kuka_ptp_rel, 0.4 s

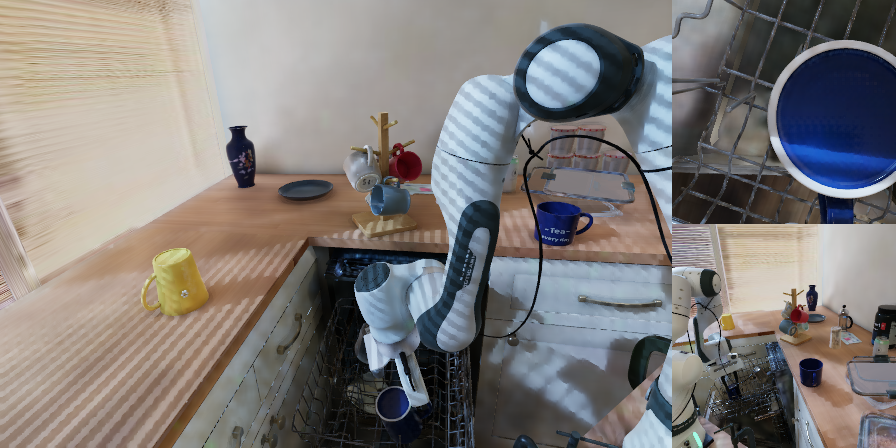R joints 21 30 5 -137 -40 150 48, 373 173 -206, -6 -30 -95, 88 -47 9, 45. Camera -60 605 478, 79 -46 -40, -53 -85 -7

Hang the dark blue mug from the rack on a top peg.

PTP_REL {A1 0.65, A2 3.91, A3 -2.12, A4 1.02, A5 -2.94, A6 3.13, A7 2.17}
GRIP(0.0)
